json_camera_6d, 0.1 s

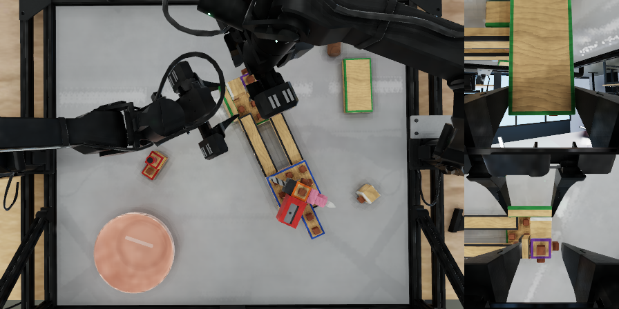R 21 -142 535, -23 11 97, -42 -91 1, 44. L -11 -107 608, 79 -36 50, -42 -91 0, 63. Camera 716, -1 -1 -100
{"right": {"position": [0.021, -0.142, 0.535], "rotation": [-0.878, 0.404, -0.256, -0.420, -0.908, 0.009], "gripper": 0.044}, "left": {"position": [-0.011, -0.107, 0.608], "rotation": [-0.452, 0.214, 0.866, -0.421, -0.907, 0.005], "gripper": 0.063}}

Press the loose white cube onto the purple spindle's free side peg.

{"right": {"position": [0.022, -0.139, 0.535], "rotation": [-0.873, 0.419, -0.249, -0.435, -0.901, 0.009], "gripper": 0.046}, "left": {"position": [-0.011, -0.107, 0.608], "rotation": [-0.452, 0.214, 0.866, -0.421, -0.907, 0.005], "gripper": 0.022}}
